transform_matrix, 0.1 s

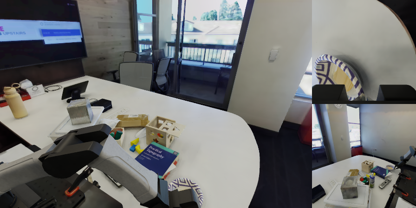R 325 -418 40, 49 -15 -86, -81 31 -51, 11. Camera -14 -529 654, 79 43 -44, 48 -88 0
matrix: -0.338 -0.805 0.487 0.325 -0.940 0.306 -0.148 -0.418 -0.030 -0.508 -0.861 0.040; gripper: 0.011

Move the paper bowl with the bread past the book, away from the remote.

matrix: -0.346 -0.805 0.481 0.325 -0.938 0.309 -0.158 -0.420 -0.022 -0.506 -0.862 0.040; gripper: 0.009
